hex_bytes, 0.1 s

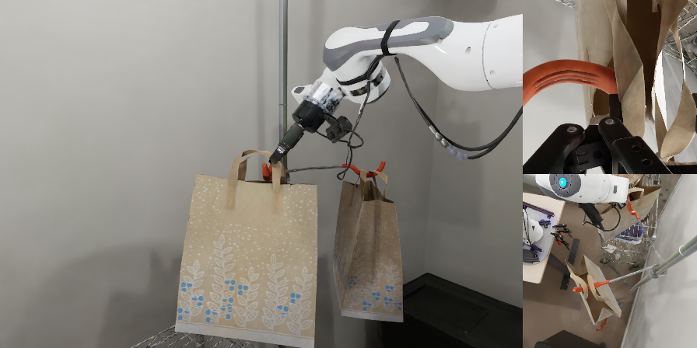R 32 92 806, -63 75 -19, 1 -24 -97, 50. Camera 580, 0 16 99, 100 0 0

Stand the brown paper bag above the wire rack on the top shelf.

80283A80E8008037F7E1C
